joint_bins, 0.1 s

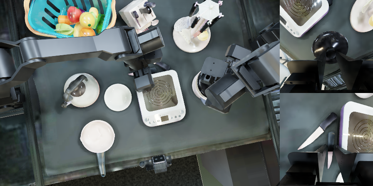R joints 14 125 94 -43 14 0, 3 18 17, 22 28 -94, 97 2 23, 21. L joints 16 87 69 -72 0 61, 106 227 111, 0 0 -100, -80 60 0, 22. Camera 125 -28 702, -7 2 -100, 22 97 0

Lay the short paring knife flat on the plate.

127 127 126 129 123 127 64 130 130 126 130 130 129 0
